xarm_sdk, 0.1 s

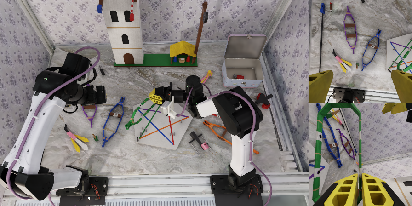R 338 23 133, 6 100 -7, 28 5 96, 4. L 256 252 260, 37 4 -93, 11 -99 0, 93. Camera -152 2 953, 49 1 -87, -1 -100 -2
right.set_servo_cartesian([337.9, 23.0, 132.8, 94.3, -16.0, 175.1])
right.set_gripper_position(34)
left.set_servo_cartesian([255.8, 252.5, 259.9, 179.9, -21.9, 6.4])
left.set_gripper_position(850)

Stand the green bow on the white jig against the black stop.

right.set_servo_cartesian([335.9, 7.4, 137.6, 91.4, -5.6, 179.2])
right.set_gripper_position(0)
left.set_servo_cartesian([255.8, 252.6, 260.0, 180.0, -21.8, 6.4])
